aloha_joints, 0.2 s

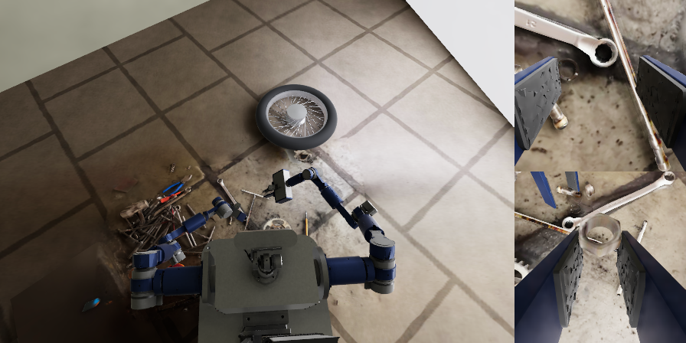R joints -51 79 49 -59 65 67 -74, 485 -54 222, 7 60 -80, 99 2 11, 22. L joints -109 -89 150 -70 -22 62 -16, 425 100 82, 11 -29 -95, -62 -77 17, 52. Camera -140 31 1600, 49 -3 -87, -6 -100 0
[-1.906, -1.558, 2.613, -1.215, -0.389, 1.076, -0.271, 0.60, -0.885, 1.377, 0.848, -1.032, 1.134, 1.165, -1.287, 0.26]

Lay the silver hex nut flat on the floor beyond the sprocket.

[-1.856, -1.582, 2.592, -1.211, -0.249, 1.132, -0.441, 0.60, -0.885, 1.377, 0.848, -1.032, 1.134, 1.165, -1.287, 0.00]
